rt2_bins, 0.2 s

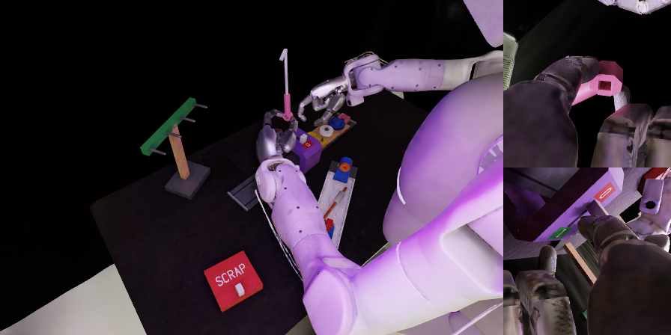R 500 -71 114, -18 60 -78, -98 -19 9, 32, tips -57 -74 197, -51 -110 196, -28 -77 100, -9 -79 93, 10 -87 83. L 503 37 181, 26 -96 6, 96 25 -12, 24, tips -48 80 195, -48 113 196, -23 75 103, -3 77 97, 16 85 87. Camera 59 525 703, 52 -42 -75, -63 -78 -1

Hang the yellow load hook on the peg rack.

0 124 105 97 67 108 134 164 128 128 128 128 128 128 128 128 128 128 128 128 128 128 128 128 128 128 128 128 128 255 128 128 128 128 128 128 128 128 128 128 128 128 128 128 128
